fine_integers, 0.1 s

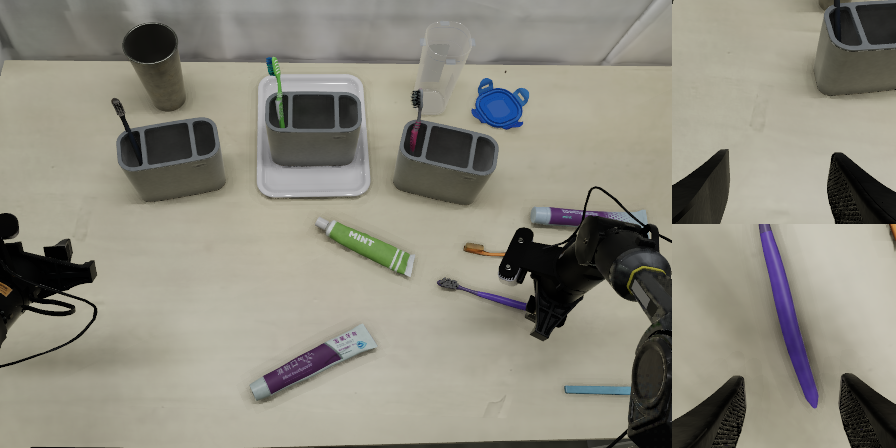R 274 -347 60, 1 0 -100, 88 -47 1, 50. L 269 332 196, 72 8 -69, 11 -99 0, 50. Camera 0 -8 879, 43 -3 -90, 2 -100 5
27353,-34665,5973,26957,16091,105,5022,26857,33172,19622,-28502,-1527,-12111,4983

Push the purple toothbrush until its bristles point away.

27560,-34785,5884,26964,16108,135,4985,26884,33205,19422,-28581,-1497,-11953,5011
